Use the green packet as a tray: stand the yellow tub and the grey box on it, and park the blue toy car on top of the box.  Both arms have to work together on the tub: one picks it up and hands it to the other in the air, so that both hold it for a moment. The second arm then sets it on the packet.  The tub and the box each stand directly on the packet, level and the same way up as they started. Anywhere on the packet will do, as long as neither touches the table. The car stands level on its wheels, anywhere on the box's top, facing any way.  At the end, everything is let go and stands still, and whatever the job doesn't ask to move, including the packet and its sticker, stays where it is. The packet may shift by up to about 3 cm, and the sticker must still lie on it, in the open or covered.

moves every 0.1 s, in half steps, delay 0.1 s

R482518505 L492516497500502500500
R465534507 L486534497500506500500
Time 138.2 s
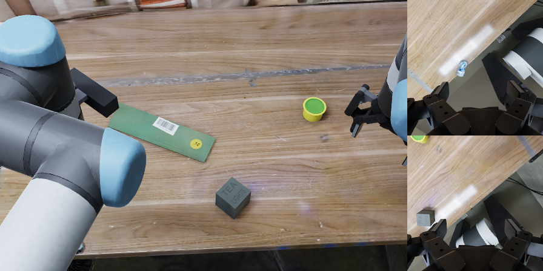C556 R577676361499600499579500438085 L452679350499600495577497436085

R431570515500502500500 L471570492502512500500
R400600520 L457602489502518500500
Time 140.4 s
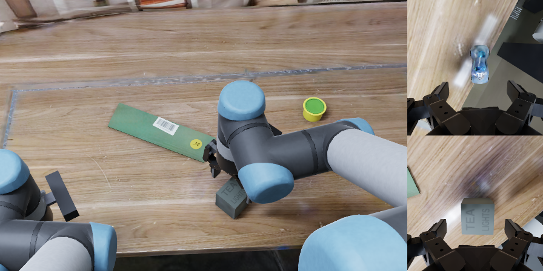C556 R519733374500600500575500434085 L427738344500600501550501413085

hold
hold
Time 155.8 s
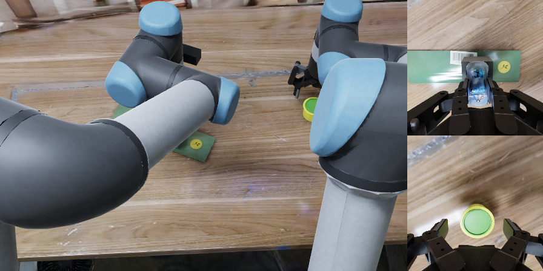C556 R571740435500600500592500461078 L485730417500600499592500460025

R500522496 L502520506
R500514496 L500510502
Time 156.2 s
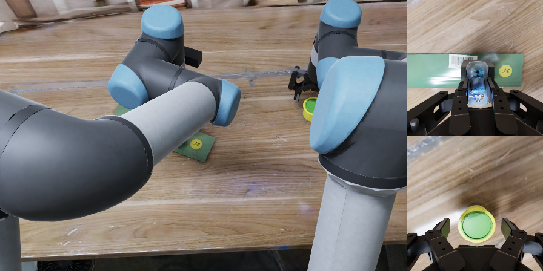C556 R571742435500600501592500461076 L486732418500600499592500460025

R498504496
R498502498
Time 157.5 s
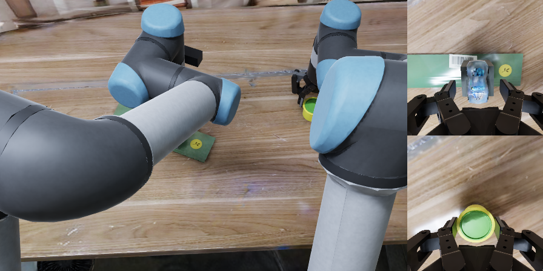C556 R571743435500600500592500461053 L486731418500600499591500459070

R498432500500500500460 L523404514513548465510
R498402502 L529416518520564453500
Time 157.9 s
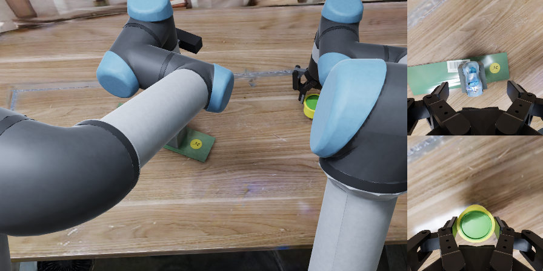C556 R571738434500600500592500461053 L488720419512599502583491444085

R408394477509500517490 L540450525527588436500
R378408468510500521490 L540454523527588434500
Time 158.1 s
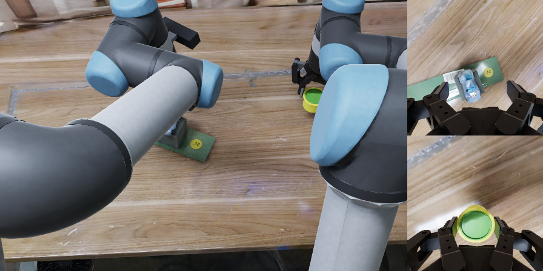C556 R568731434498600500592502461053 L491717421525597504570484431085

R360422463512500525490 L540458523527590434500
R349432458514500527490 L538458523527590434500
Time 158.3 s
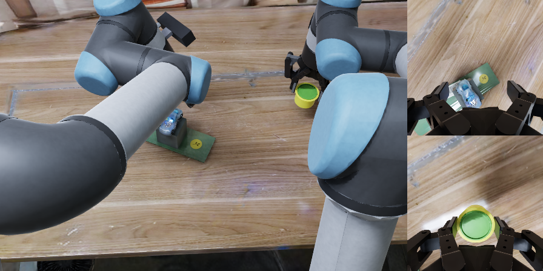C556 R561726432494600502592506461053 L493714422539592503553480418085

R343438456514500527490 L538458523527590434500
R339442455514500529490 L538460523527588434500
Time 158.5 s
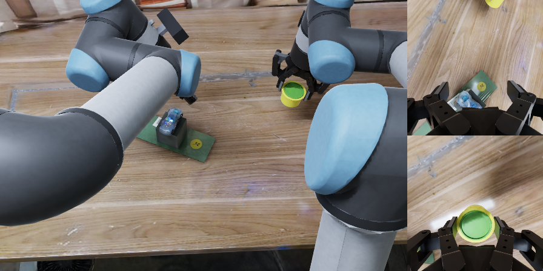C556 R552722429489599504591512461052 L496712423551586499534478408085

R345454458514500527490 L541466519527588434500
R349462458512500527490 L545472516525586434500
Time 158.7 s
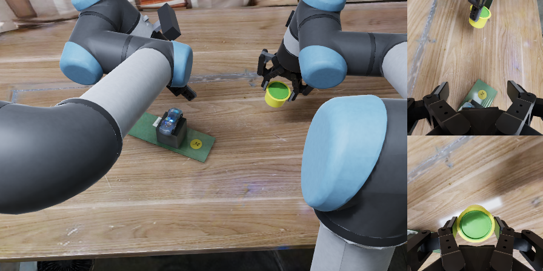C556 R543719427483598507590519461052 L498709425562578492513480403085

R366476464512500523490 L545484510523578440500
R382484467510500521490 L546492504520570445500
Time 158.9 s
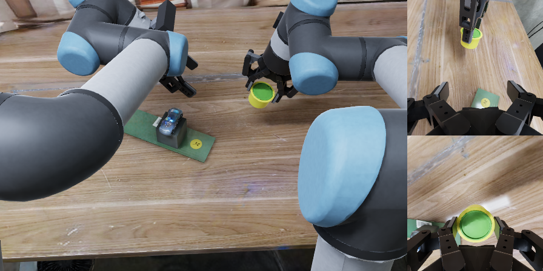C556 R534717424477597509589524462052 L501707425569570484492485401085

R408490475509500517490 L538500501515554457500
R427494480507500513490 L532504498513542467500
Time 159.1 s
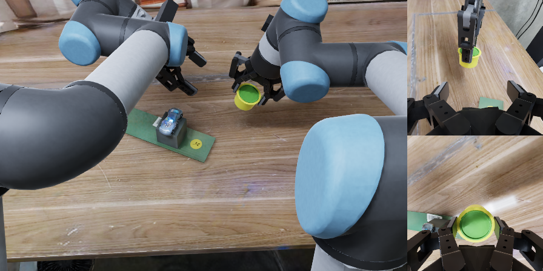C556 R527716422473596511588529462052 L504706426574563475475491403085

R453494488505500508490 L522506498508526479500
R470494494504500506490 L514504497505516486500
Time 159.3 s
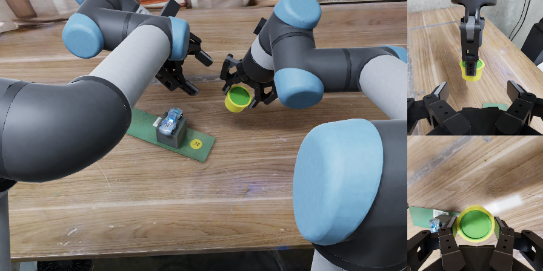C556 R522716421470595512587532463052 L506707426576558470466496406085

R484494497 L508504499503508492500
R492492499 L504504498
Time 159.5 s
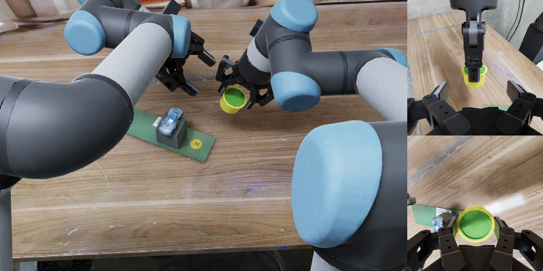C556 R520716420469594513587533463052 L507707426577556468462499408085

R496492500 L504504498
R496492500 L502502498
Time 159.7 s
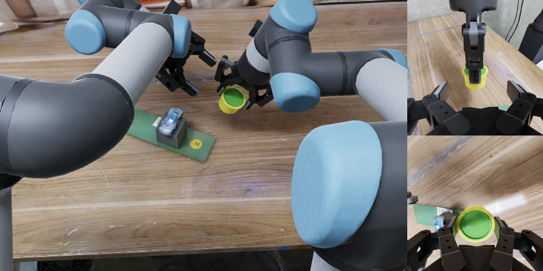C556 R520716420469594513586534463052 L507707426577555467461500408085

R498492500 L502502500
R498494500
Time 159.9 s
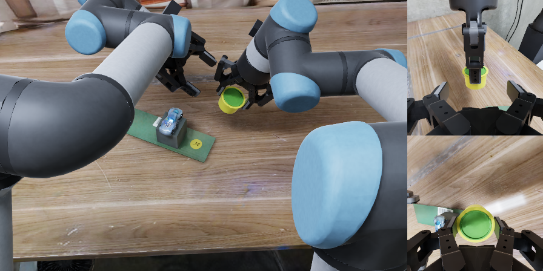C556 R519716420468594513586534463052 L507707426577555467461500408085

hold
hold
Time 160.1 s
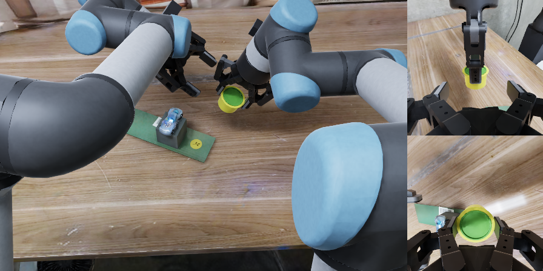C556 R519716420468594513586534463052 L507707426577554467461500408085

hold
hold
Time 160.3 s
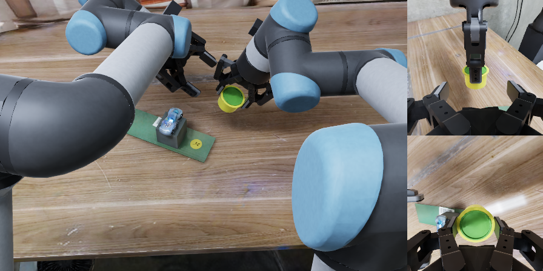C556 R519715420468594514586535463052 L507707426577554467461500408085

hold
L521514494
L541526487
L564542479
L580554472
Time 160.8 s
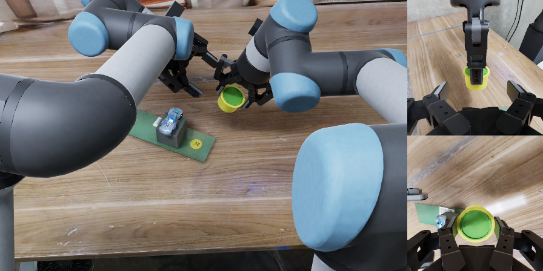C556 R519715420468594514586535463052 L509708425577555467461500408085

L574552472
L564548473
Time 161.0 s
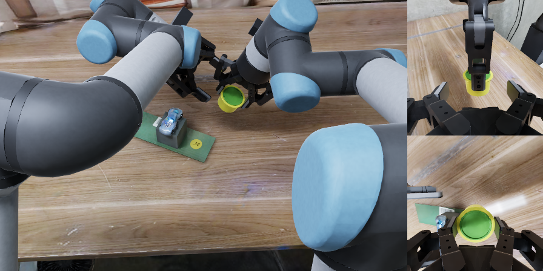C556 R519715420468594514586535463052 L514711424577555467461500408085

L544534479
L527524484
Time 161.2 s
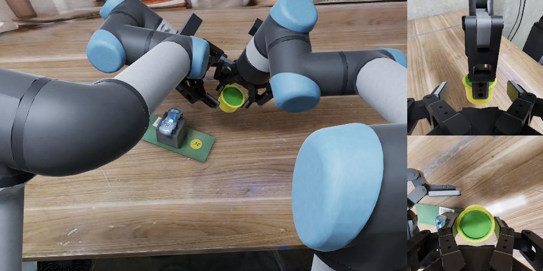C556 R519715420468594514586535463052 L518714422577555467461500408085

L515514489
L507510492
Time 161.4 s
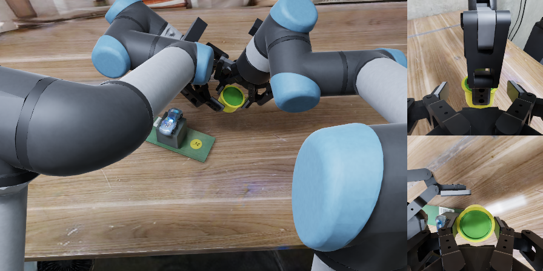C556 R519715420468594514586534463052 L520715422577555467461500408085

L502506496
L500504496
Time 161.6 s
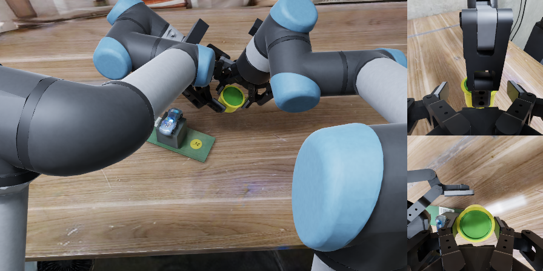C556 R519715420468594514586534463052 L521716421577555467461500408085

L500504498
hold
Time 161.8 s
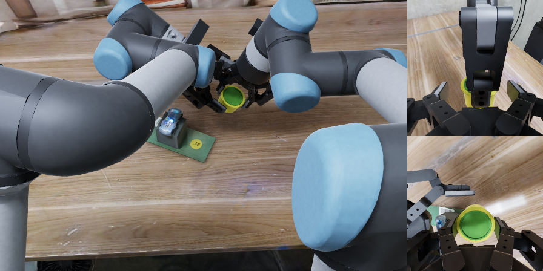C556 R519715420468594514586534463052 L521716421577555467461500408085

hold
hold
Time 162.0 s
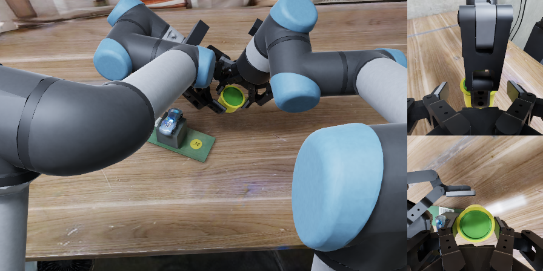C556 R519715420468594514586534463052 L521716421577555467461500408085

L498500498500500500460
L496498494500500500460
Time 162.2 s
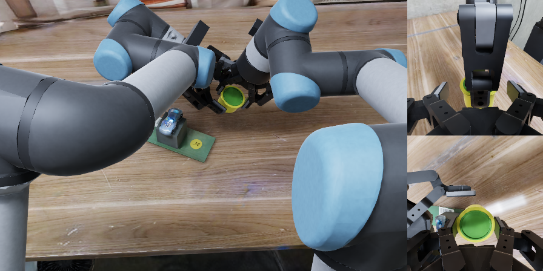C556 R519715420468594513586534463052 L521716421577555467461500408085

L496498496500500500460
L498498496500500500460
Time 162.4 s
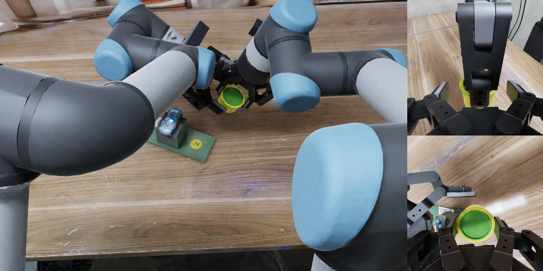C556 R519715420468594513586534463052 L521717421577555467461499408076

L498494498500500500460
L498494500500500500460
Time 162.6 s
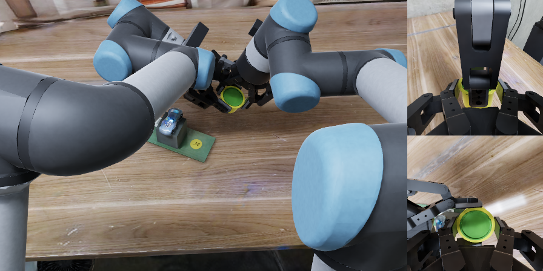C556 R519716420468594513586534463053 L521717420577555467461499408053

L498494500500500500460
L498494500500500500460
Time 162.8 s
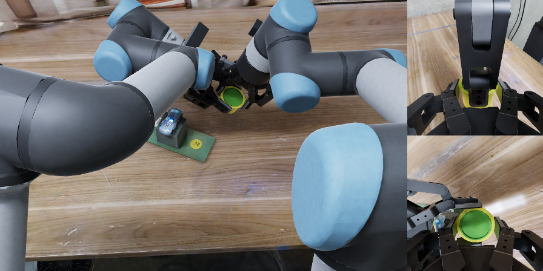C556 R519716420468594513586534463052 L521717420577554467461499408052

L498494500502500500460
L500494500
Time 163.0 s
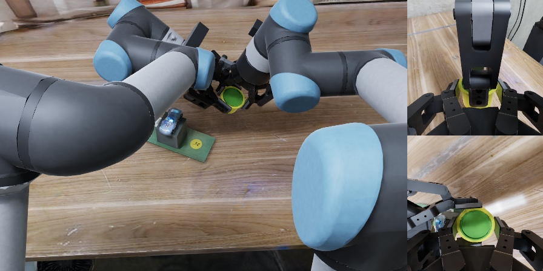C556 R519716420468594513586534463052 L521717420577554467461499408052

L500494500
L498492500
L498492500
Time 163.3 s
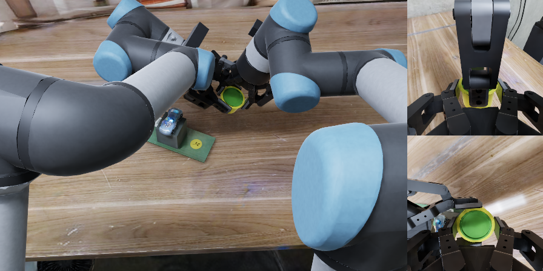C556 R519716420468594513586534463052 L521717420577555467461499408052

L498492500
L500494500
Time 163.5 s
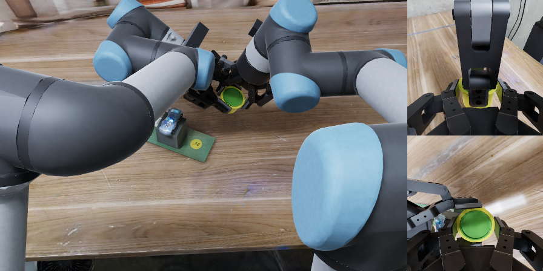C556 R519716420468594513586534463052 L521717420577555467461499408052

L500494500
L500494500
L500494500
L500494500
L500494500
L500494500
R502498502502500500515 L500494500
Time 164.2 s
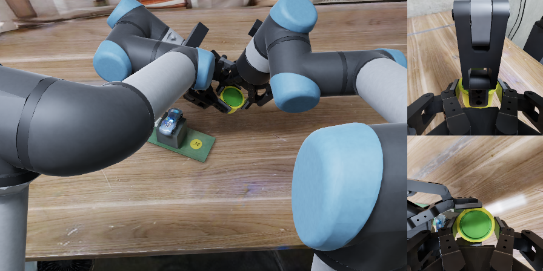C556 R519716420468594513586534463052 L521717420577555467461499408052

R502498502502500500515 L500494500
R502498502502500500515 L500494500
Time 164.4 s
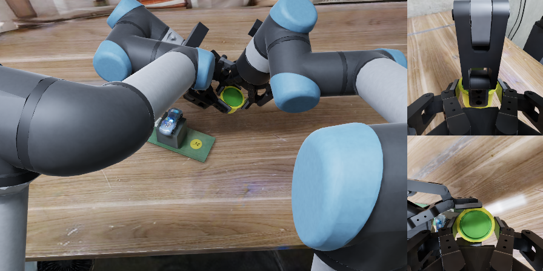C556 R519716420468594513586534463052 L521717420577555467461500408052

R502498502500500500515 L500494500
R510476499500500500515 L500494500
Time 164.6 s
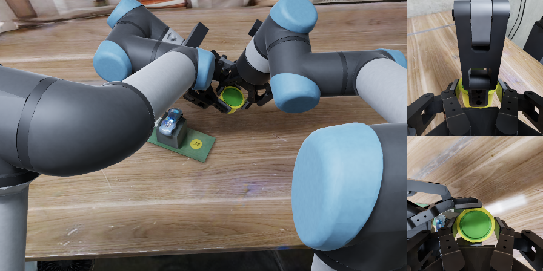C556 R519716420468594513586534463058 L520717420577555467461500408052

R519454493 L500494500
R552430476 L500494500
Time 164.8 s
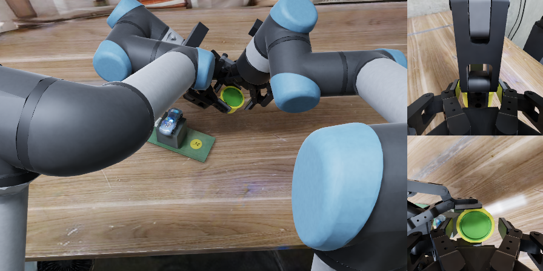C556 R519716420468594513586534463067 L520717420577555467461500408052

R583412458 L500496500
R620414431 L476494504498498496490
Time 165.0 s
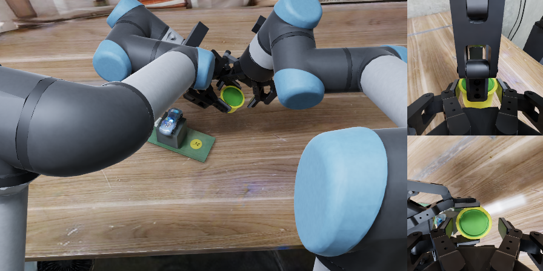C556 R520713420468594513586534463067 L521716420577555467461500408052

R645420409 L451492508497496492490
R663430390 L407486515495490484490
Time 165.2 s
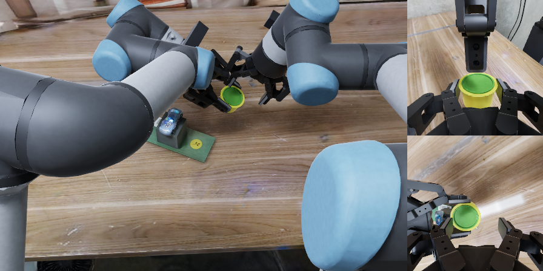C556 R526707417468594513586534463067 L520716420577555467461500408052

R672438379 L370480522494486477490
R676442373 L342476526492482473490
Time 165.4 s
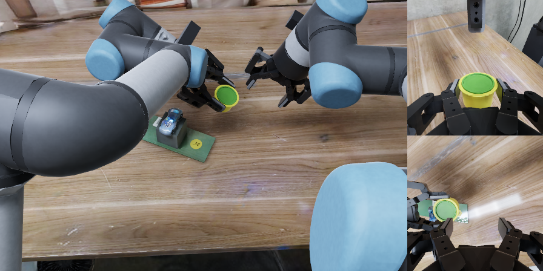C556 R538702410468594513586534463067 L516715420579552467462499407052

R679446369 L323472530492480469490
R677448369 L313484532490480469490
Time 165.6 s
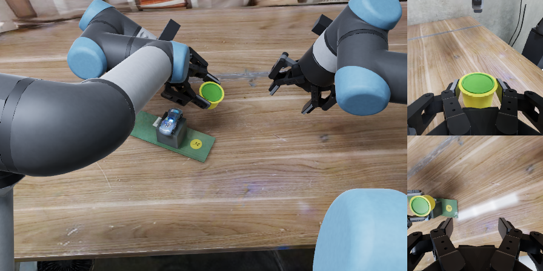C556 R546699405468594513586534463067 L509714421582548469464500407052

R675448369 L309496531491478467490
R660452378 L319544530490480471490
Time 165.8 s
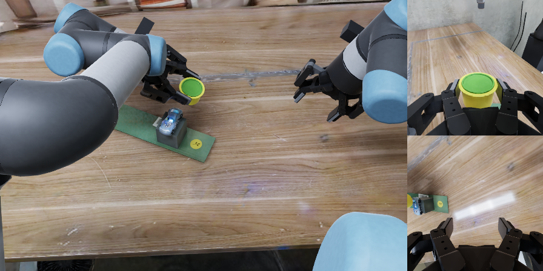C556 R560695396468594513586534463067 L496712423587541472469500405052

R643456389 L331586527492482473490
R613466410 L350624524492484475490
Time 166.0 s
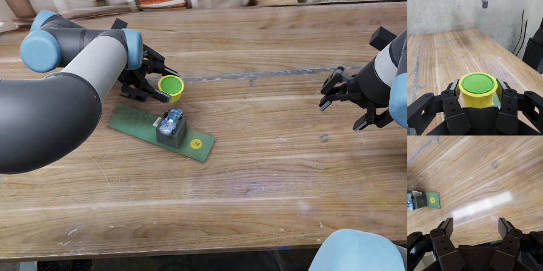C556 R570692388468594513586534463067 L485713425590535475473500404052

R588474429 L364646522494484477490
R558484450 L394646516495488484490
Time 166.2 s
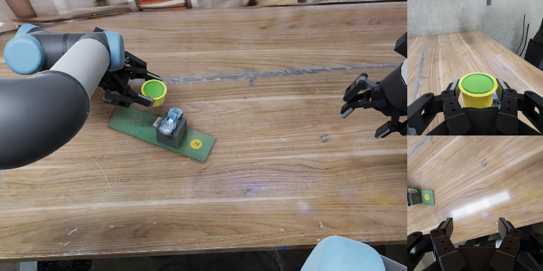C556 R578689383468594514586535463067 L476719427593529477476500403052

R535490469 L421640512497490488490
R518494481 L449616508497494492490
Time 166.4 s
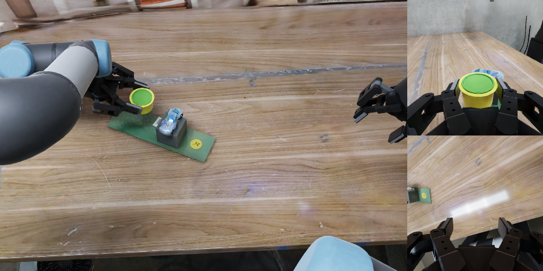C556 R582688380468594514586535463067 L469728428595525480479500402052

R507498489 L469594506
R503500492 L482564503
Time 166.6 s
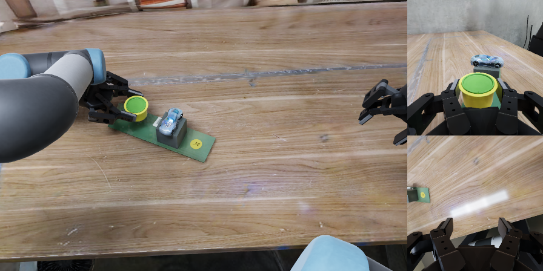C556 R584688379468594514586535463067 L466735428595523481480500402052

R500500494 L490542501
R498500496 L494526502
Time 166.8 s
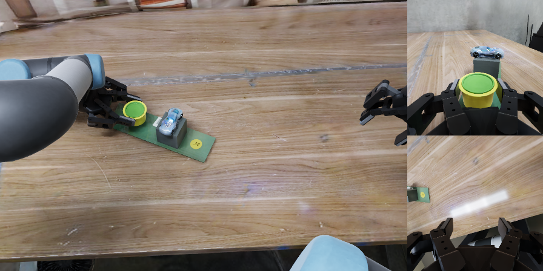C556 R584688378468594514586535463067 L465739428596523481481500402052

L496518502
L496512502
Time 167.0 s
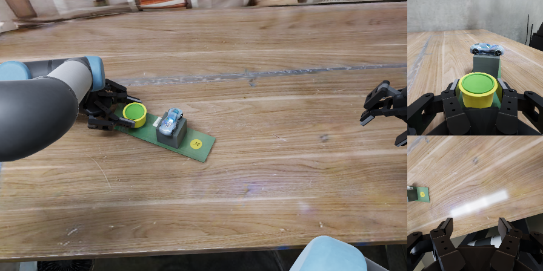C556 R584688378468594513586535463067 L464740428596522481481499402052

L496510502
L496508502
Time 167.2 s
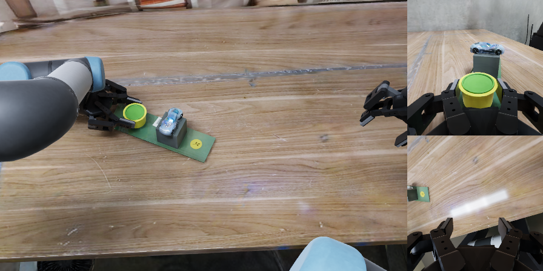C556 R584688378468594513586535463067 L464741428596522481481499402052

L496506502
L498504502
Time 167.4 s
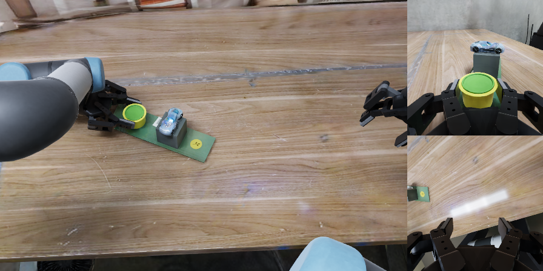C556 R584688378468594513586535463067 L464741428596522481481499402052

hold
hold
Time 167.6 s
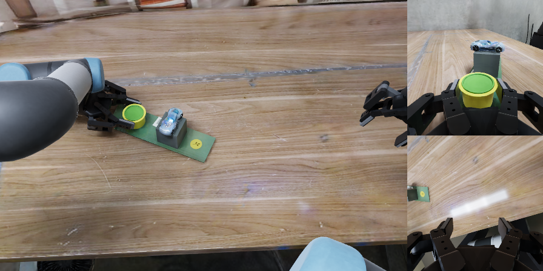C556 R584688378468594513586535463067 L464742428596522481481499402052

hold
hold
L500498500500500500533
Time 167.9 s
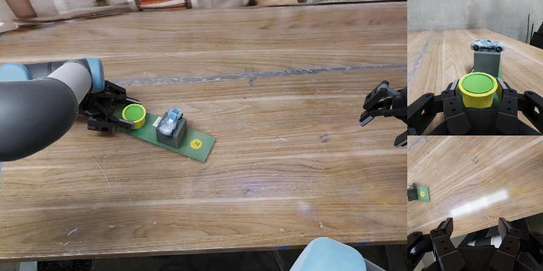C556 R584688378468594513586535463067 L464742429596522481481499402052

L500498500500500500533
L500498500500500500533
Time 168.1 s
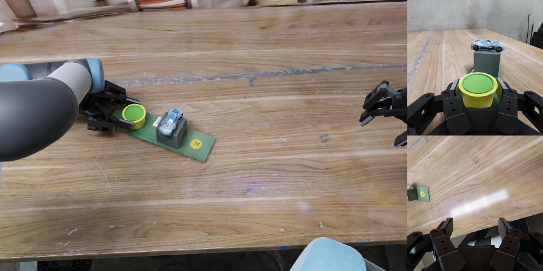C556 R584688378468594513586535463067 L464742429596522481481499402052

L500498500500500500533
L478486504500500500526
